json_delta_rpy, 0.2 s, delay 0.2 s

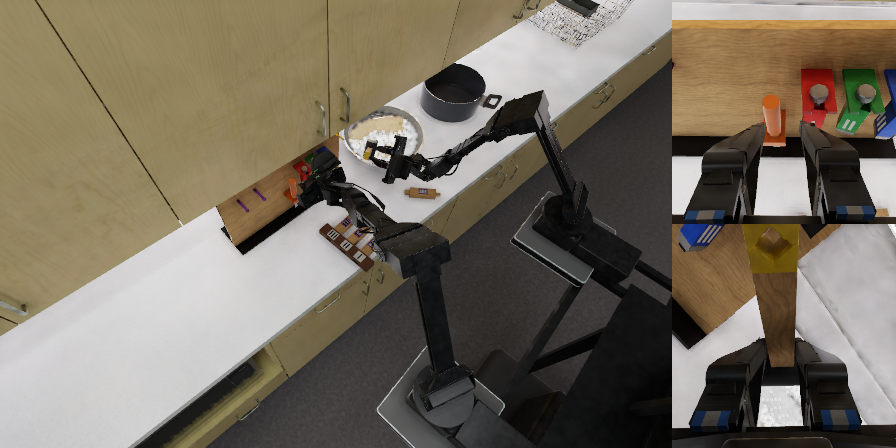R 567 -184 178, 97 9 -23, 24 -62 75, 22. L 613 68 225, 86 -9 -50, -11 -99 -1, 29. Camera 85 525 1132, 35 -39 -86, -75 -67 0

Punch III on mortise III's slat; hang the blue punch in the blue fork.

{"right": {"position": {"x": -0.9, "y": 4.7, "z": -5.8}, "rotation": {"roll": 6.1, "pitch": 2.9, "yaw": -4.9}, "grip": 0.11}, "left": {"grip": 0.45}}
